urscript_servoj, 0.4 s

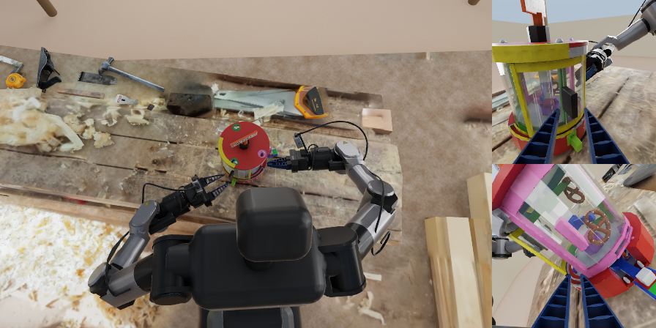R joints -43 -52 62 -58 13 -73 10, 359 -88 79, -1 99 -13, 71 -9 -70, 12. L joints 12 51 -21 -110 -29 -42 31, 290 93 121, 45 -89 0, -89 -45 -1, 31. Camera -14 33 1271, 30 -2 -95, -5 -100 1
servoj([-0.7558, -0.9150, 1.0855, -1.0048, 0.2338, -1.2780, 0.1824]) # right
rq_move(225) # right
servoj([0.2019, 0.8833, -0.3701, -1.9122, -0.5076, -0.7336, 0.5486]) # left
rq_move(177) # left

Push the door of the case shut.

rq_move(223) # right
servoj([0.2191, 0.8741, -0.3776, -1.9217, -0.4963, -0.7178, 0.5712]) # left
rq_move(178) # left
